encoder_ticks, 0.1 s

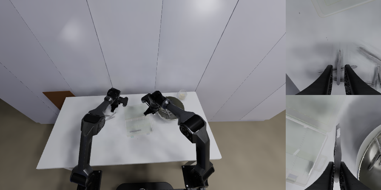R joints 32 116 -96 -8 66 1, 383 -88 124, 13 0 -99, 54 -84 7, 7. L joints -17 136 -112 15 65 79, 493 206 62, 20 20 -96, -96 22 -15, 14. Camera -85 -7 913, 62 -1 -78, -4 -100 -1
2413,3370,961,1957,2795,2063,7,1855,3590,768,2215,2786,2947,14

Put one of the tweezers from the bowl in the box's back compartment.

2452,3393,936,1916,2806,1964,0,1860,3605,752,2236,2802,2966,13
